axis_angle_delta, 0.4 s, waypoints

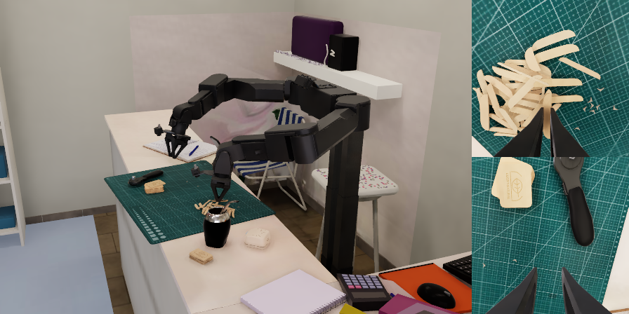R 588 -148 102, 29 9 -95, 31 -95 0, 27. L 503 179 41, 12 -6 -99, -37 -93 1, 7. Camera 982 1689 772, -32 -88 -34, -94 34 0

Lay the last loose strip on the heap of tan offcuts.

right position: 0.6 1.0 -0.6; rotation: -0.10 0.88 0.46 0.1; gripper: 6.7
left position: 0.1 0.2 -0.1; rotation: 0.25 -0.89 0.39 0.4; gripper: 2.8
